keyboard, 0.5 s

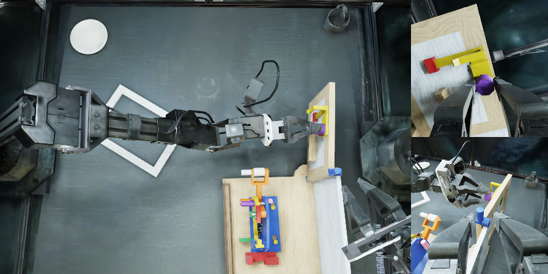R 269 634 37, -40 23 89, 91 0 41, 23. L 228 706 165, 99 -5 12, -3 -98 -21, 22. Camera 857, 0 98 20, 100 0 0

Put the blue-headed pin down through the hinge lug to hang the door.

R> a1 L> x11
